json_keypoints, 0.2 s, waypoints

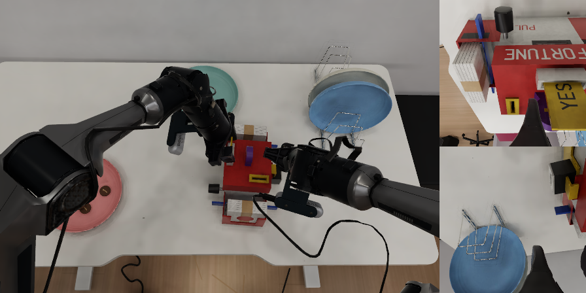R 293 -179 196, 47 -16 -87, 30 95 -1, 37. L 331 -37 177, -6 -39 -92, 100 -8 -3, 48. Camera -2 1 854, 44 -2 -90, -1 -100 2
{"right": {"points": [236.5, -159.9, 300.4, 284.6, -206.2, 196.6, 301.9, -151.5, 196.1]}, "left": {"points": [337.5, 10.0, 287.0, 364.6, -39.5, 175.8, 296.9, -33.7, 177.5]}}

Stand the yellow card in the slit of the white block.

{"right": {"points": [235.7, -159.9, 300.3, 284.2, -205.9, 196.7, 301.1, -151.6, 196.1]}, "left": {"points": [338.9, 14.8, 302.6, 368.1, -36.2, 192.5, 300.0, -30.1, 192.9]}}
